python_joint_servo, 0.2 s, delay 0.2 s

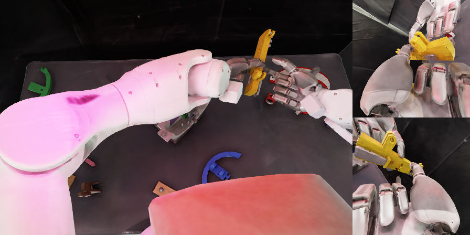R joints 68 -64 7 91 33 -7 -18, 545 -188 226, 49 84 23, -20 -15 97, 52, tips -53 -64 201, -50 -127 201, -25 -78 96, -5 -81 91, 14 -87 81. L joints 95 -14 -18 74 38 -25 -22, 532 -150 231, 10 -98 -15, 19 16 -97, 42, tips -49 70 198, -49 123 198, -26 76 99, -5 79 94, 13 84 84. Camera 175 75 803, 37 -1 -93, -3 -100 0
right.servo_j([1.187, -1.122, 0.119, 1.590, 0.574, -0.117, -0.321])
right.gripper.move(0.052)
right.move_thumb(-0.053, -0.064, 0.201)
right.move_index(-0.050, -0.127, 0.201)
right.move_middle(-0.025, -0.078, 0.096)
right.move_ring(-0.005, -0.081, 0.091)
right.move_little(0.014, -0.087, 0.081)
left.servo_j([1.661, -0.251, -0.313, 1.291, 0.656, -0.436, -0.386])
left.gripper.move(0.042)
left.move_thumb(-0.049, 0.070, 0.198)
left.move_index(-0.049, 0.123, 0.198)
left.move_middle(-0.026, 0.076, 0.099)
left.move_ring(-0.005, 0.079, 0.094)
left.move_little(0.013, 0.084, 0.084)

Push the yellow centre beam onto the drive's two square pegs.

right.servo_j([1.208, -1.075, 0.125, 1.583, 0.581, -0.171, -0.324])
right.gripper.move(0.055)
right.move_index(-0.050, -0.126, 0.201)
left.gripper.move(0.029)
left.move_thumb(-0.050, 0.070, 0.198)
